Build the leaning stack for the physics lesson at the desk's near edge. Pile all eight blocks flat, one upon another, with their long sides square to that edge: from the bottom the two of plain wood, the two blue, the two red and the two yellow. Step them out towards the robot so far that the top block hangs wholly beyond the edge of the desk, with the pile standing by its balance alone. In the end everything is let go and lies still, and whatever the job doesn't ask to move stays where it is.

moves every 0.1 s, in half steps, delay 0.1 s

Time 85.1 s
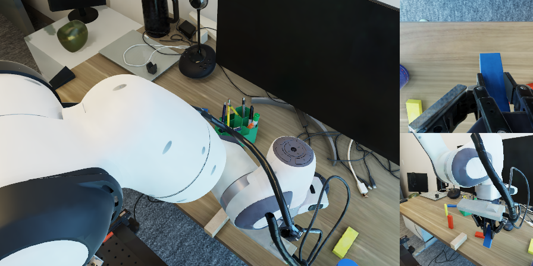C551 R540698331499600492422504563029e461561292

R475512523454500531490
R481520525452500530490
R483528526452500530490
R485532527450500530490
R486534531451500528490
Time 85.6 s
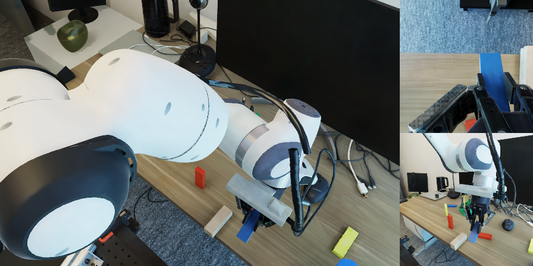C551 R528696335476592470421499562029e462568300

R485536533451500528490
R482540534451500528490
R479544537451500528490
R476552541453500527490
R476558541456502524490
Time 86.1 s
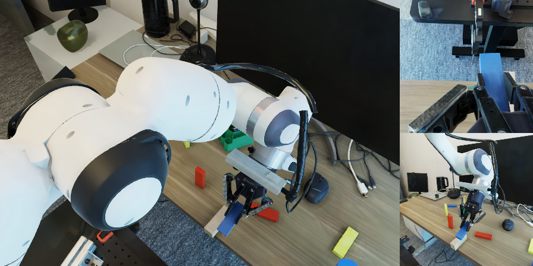C551 R516696340454570445421496562029e468588312

R491558535466502514490
R496560530472502510490
R498558527477502507490
R503552522482504503490
R506556521488504498490
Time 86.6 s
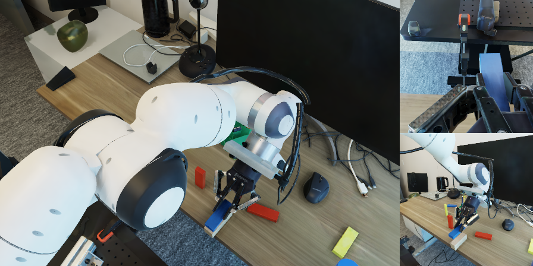C551 R511700343447556436421496562029e471606318

R509558518492504493490
R510556514494504492490
R509552511494502492490
R505550510494502492490
R506544508494502492490
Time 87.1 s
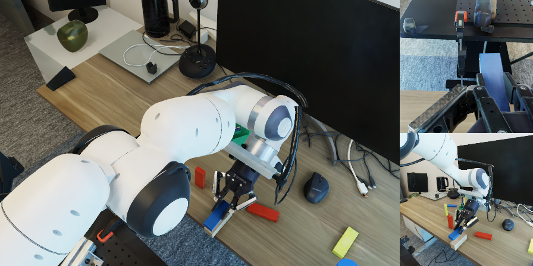C551 R511704345446554435422496562029e472615320

R506546506495502490490
R507548504495504490490
R509544505497504491490
R509540503497502491490
R509538503497502491490
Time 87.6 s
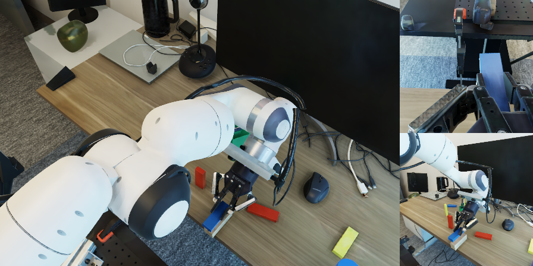C551 R511706345446554435422496562029e472618320

R511536504497502491490
R511536504497502491490
R511536504497502491490
R509534503496502492490
R508526501498502493490
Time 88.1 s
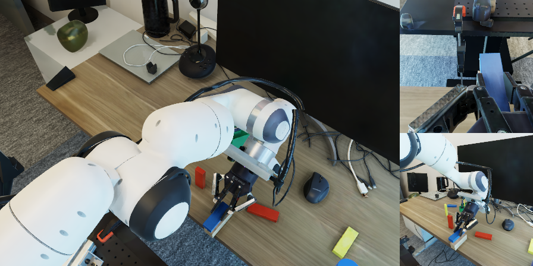C551 R511709345447554435422499563029e472620320

R508516501
R508504501
R508496501
R509494499
R506496496
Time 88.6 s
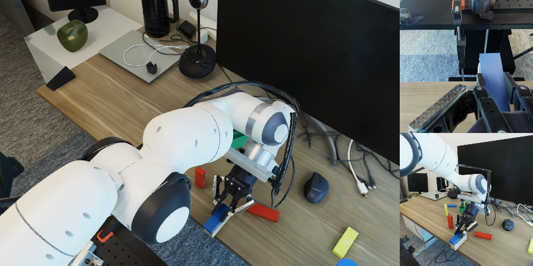C551 R512711346447555435423501563029e472623320

R502498494
R500498494
R499498496
R497496497
R497496497
R497496497
R497496497
R497496497
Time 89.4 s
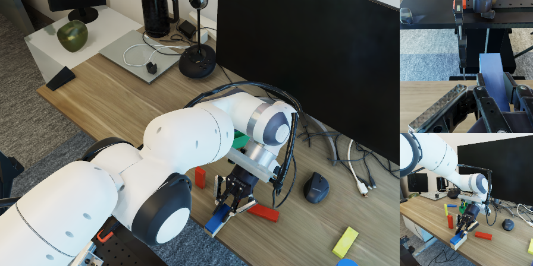C551 R512711345447555435423501564029e472623320

R498496499
R498496499
R499496502
hold
hold
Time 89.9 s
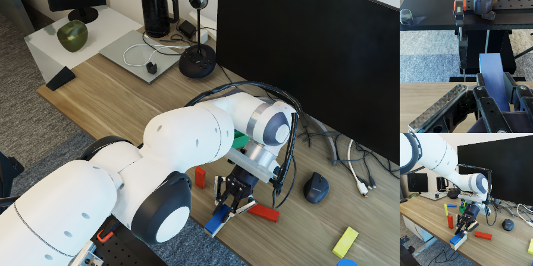C551 R512711345447555435423501564029e472622320

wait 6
R498504499
R495506496
R495508496498502499490
R492508497
R496504499
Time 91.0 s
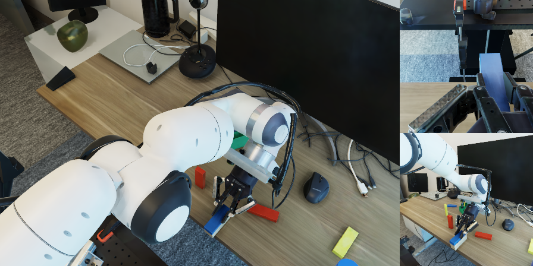C551 R511712345447554435422501563029e472622320

R497504501497502497490
R497502501
hold
hold
hold
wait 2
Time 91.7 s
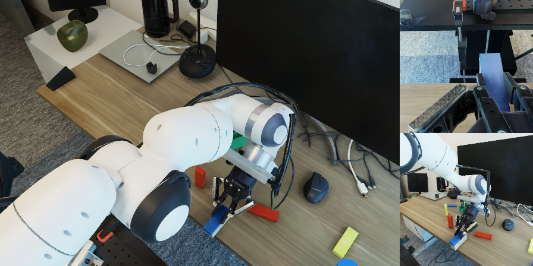C551 R511712345447554434423502563029e472622320

hold
hold
hold
hold
R500500500502500501519
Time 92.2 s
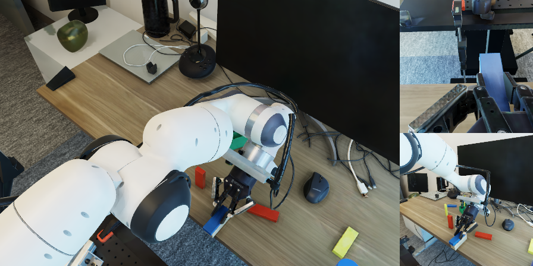C551 R511712345448554434423503564029e472622320

R500500500502500501519
R500500500500500500518
R500498500500500500509
R500496500500500500507
R499498502500500500507
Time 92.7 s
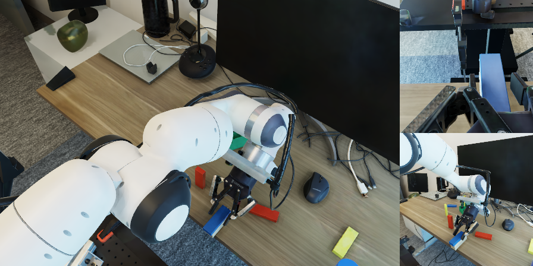C551 R511712345448554434423503564050e472622320

R499498502500500500505
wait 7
R500486500
R500472500
R497440508504506499500
R495412515507510498500
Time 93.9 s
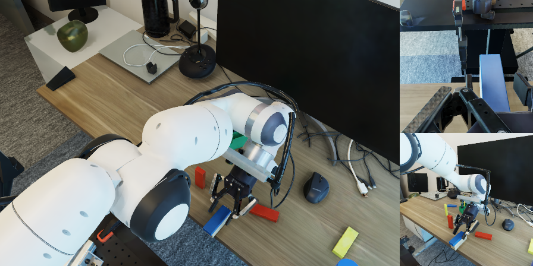C551 R512710345448555435423503564055e471619320

R487396553514524496500
R478394585521536492500
R473414613527544490500
R473436626529548489500
R475466633530550485460
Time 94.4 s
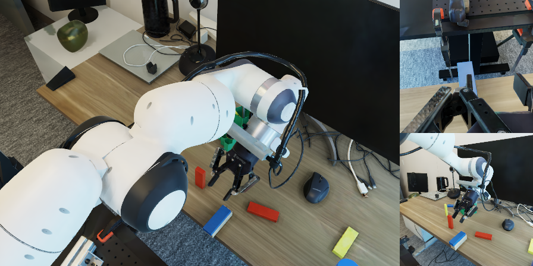C551 R510693361442566452436499576055e471607319

R475486633530552485460
R474496630530552485460
R473500626530552485464
R474500624529550482474
R473500620527550482484
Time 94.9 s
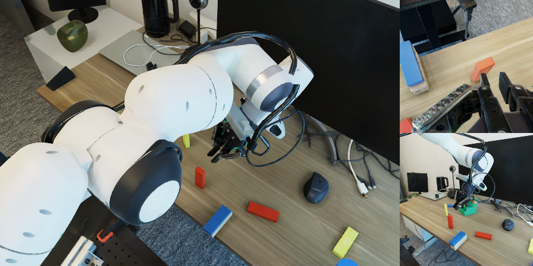C551 R507692387442580485461489591010e468597318

R471502619526548479494
R469506618527548477500
R467510618525548477500
R467512618525546475500
R469514618523546474497
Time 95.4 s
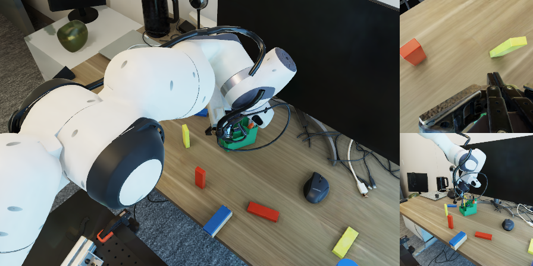C551 R504695413459589518488475596003e460587320

R471518621522546471497
R471522625520544471500
R474528630521544469500
R475536639521544469500
R480546649520542466500
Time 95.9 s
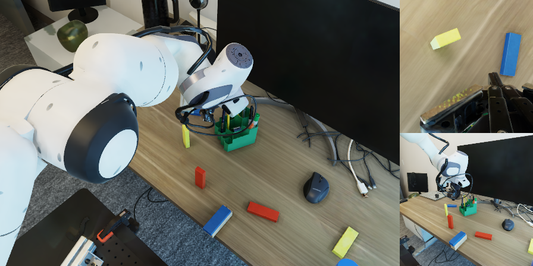C551 R500697435483591537506464593001e451586325

R485560649514538469500
R490570652514534471500
R497570636509524478500
R505570618508514484500
R514564587506506489500
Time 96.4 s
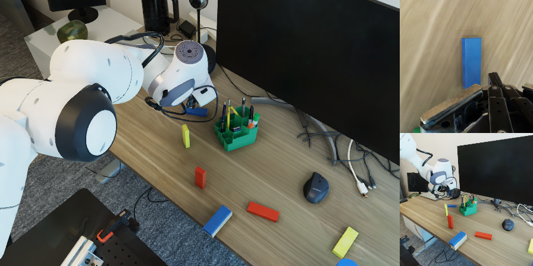C551 R494706456505590544519456588001e441598335

R519558563504502493500
R520548542
R513540532
R507528523
R504520520
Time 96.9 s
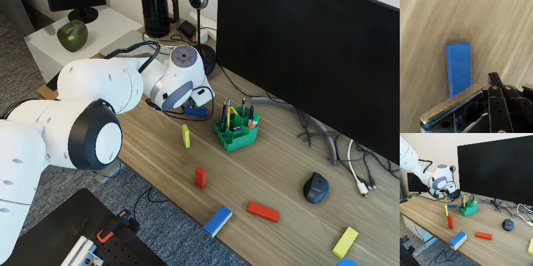C551 R496712462509589545519454587001e440611339

R503516516
R504516514
R503516511
R503518509
R503514511
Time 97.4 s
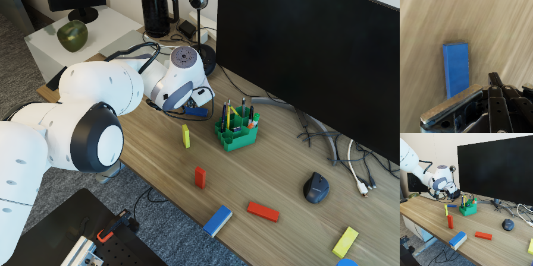C551 R496714462509589545518454587001e440613339

R502504513
R501490515
R498484514
R497484509
R496490505
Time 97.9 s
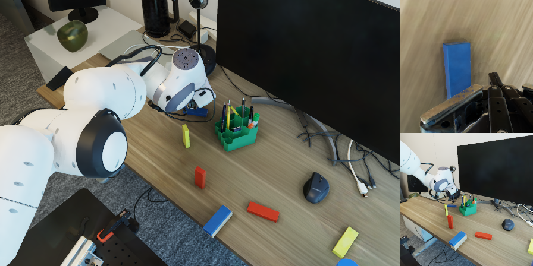C551 R497715464509589545518454587001e441617339

R496498499
R497502495
R497502495
R497502495
R499502496
R499502496
R499502496
R499502496
R499500496
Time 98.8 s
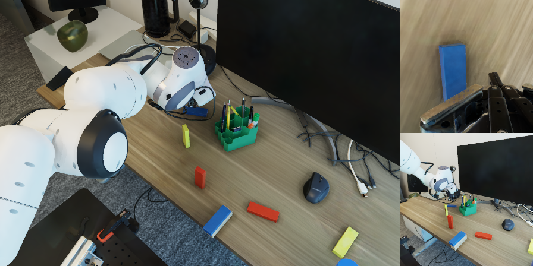C551 R497715464508589545518454587001e441617339

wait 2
R500496500
R500496500
R500506500
R500516500
R500530500
R500542500
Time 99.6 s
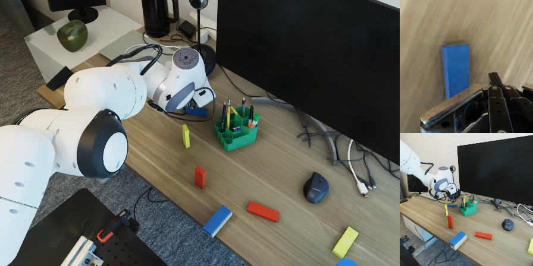C551 R496716463508589545518455587001e441617339

R501544503
R503538505
R504524512
R507512517505500497500
R505506504507500498500
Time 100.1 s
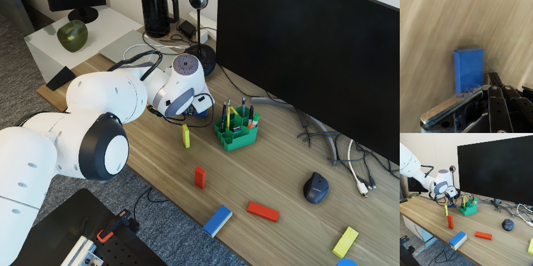C551 R496721461508590543518456588000e441618339

R502504488507500498500
R499506472
R495504458
R492496449
R488496441
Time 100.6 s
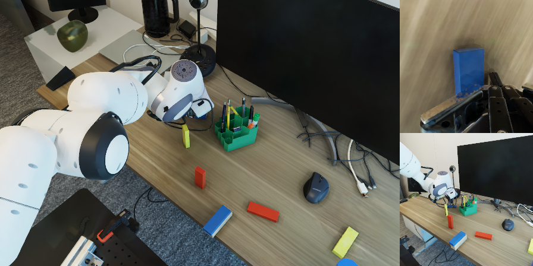C551 R496722458509589545518454587000e441615338

R489496450
R491496463
R495482477
R500468487
R503454491494502500500
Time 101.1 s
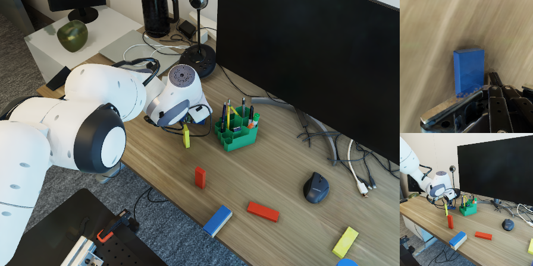C551 R494721453508589545517455587000e441608338

R504446489484502499500
R500448481468504496500
R499450477456506494500
R497456476452506493500
R498462480452508493500
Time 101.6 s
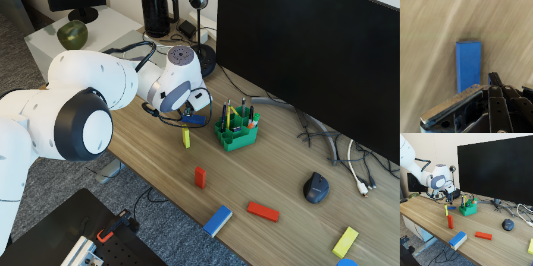C551 R493712449510597524518475595000e437603338

R501478484458508493500
R504494487465506493500
R506514500475504492540
R508528509484502492540
R505532516492502493540
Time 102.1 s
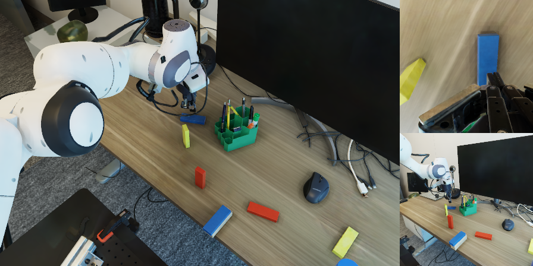C551 R493709443511599505520493598014e434605339

R504530520496500492540
R504522520500500494537
R502512520499500496527
R502506520499500496517
R502502520501500496508
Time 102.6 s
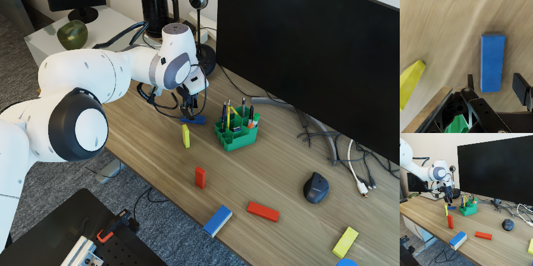C551 R494713444513599503521494598061e435610340

R501502517
R501504517
R499502516
R498498518
R496494518
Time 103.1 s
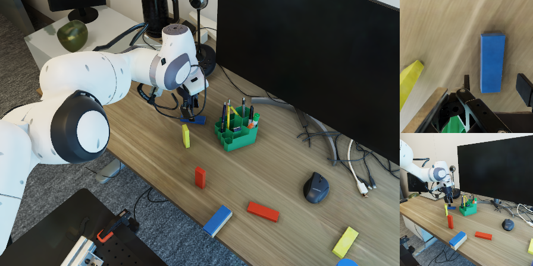C551 R494714444514599503521495598061e435612340

R498490514
R497490508
R499494504
hold
hold
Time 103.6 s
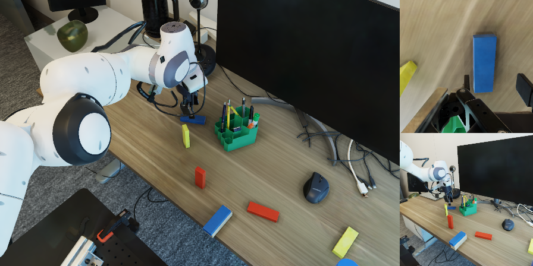C551 R494713446515599504520493598061e435614340

R499502497
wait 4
R497510495
R496520492
R494534492499498502500
R496544494
R496544499
R497538503
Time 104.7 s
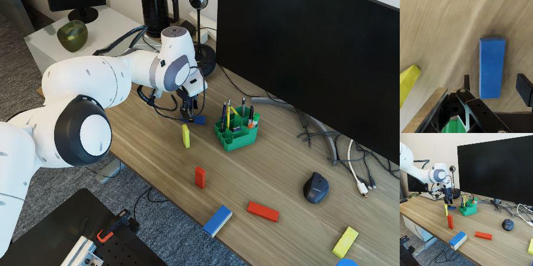C551 R493718444514599501521496598061e435616341

R499528510
R501518517506498500500
R500510519507498498500
R502504520507498498500
R503502518506498500500
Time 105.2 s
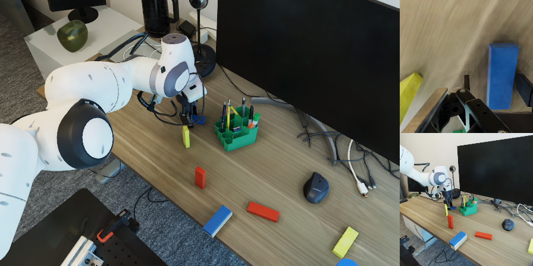C551 R493722443514599500521497598061e435618341

R503502518506498500500
R503502518506498500500
R504502514506498500500
R503502509
R503502505
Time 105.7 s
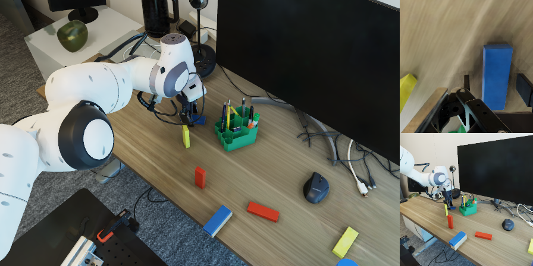C551 R493722445515599503520494598061e435619341

R501500503502500501460
R500500500500500500460
R498498499500498500460
R498500499500498500466
R498500499500498500476
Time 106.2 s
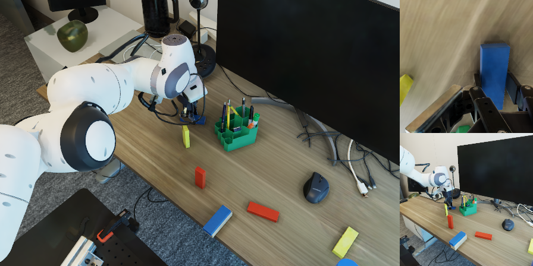C551 R493722445514599504520493598030e436619341

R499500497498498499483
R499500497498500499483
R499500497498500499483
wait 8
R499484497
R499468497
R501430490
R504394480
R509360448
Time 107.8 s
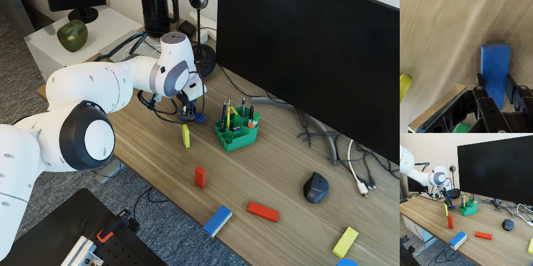C551 R493718447515599505520492598030e435614340

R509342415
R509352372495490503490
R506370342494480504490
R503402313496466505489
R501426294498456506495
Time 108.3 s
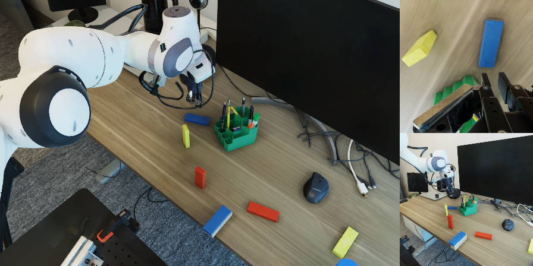C551 R500693435516599505512493599012e432591335

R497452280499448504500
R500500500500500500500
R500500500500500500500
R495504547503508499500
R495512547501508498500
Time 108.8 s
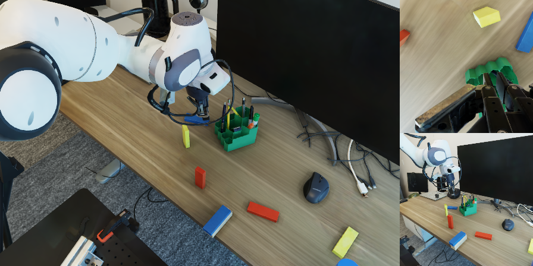C551 R503687420514599507498493600013e431574327

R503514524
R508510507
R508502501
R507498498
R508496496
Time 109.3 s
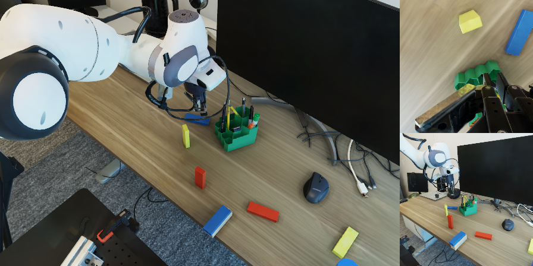C551 R502689423514599506499494600013e431578329

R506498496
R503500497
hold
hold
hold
